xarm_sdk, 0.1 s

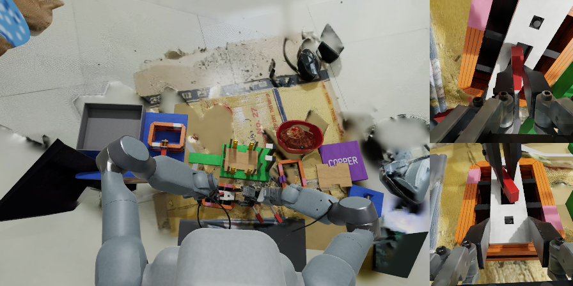R 333 -45 48, 7 82 -58, 100 -8 0, 40. L 336 10 58, 7 -25 -97, 96 27 0, 10. Camera 71 31 1518, 33 1 -95, 6 -100 1
right.set_servo_cartesian([333.4, -44.8, 47.8, 179.7, -54.9, 85.7])
right.set_gripper_position(331)
left.set_servo_cartesian([336.3, 9.9, 58.0, 179.8, 15.2, 105.8])
left.set_gripper_position(83)

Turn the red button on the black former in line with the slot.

right.set_servo_cartesian([333.4, -44.8, 47.8, 179.8, -54.9, 85.7])
right.set_gripper_position(0)
left.set_servo_cartesian([336.0, 10.9, 58.0, 179.8, 15.1, 93.9])
left.set_gripper_position(0)
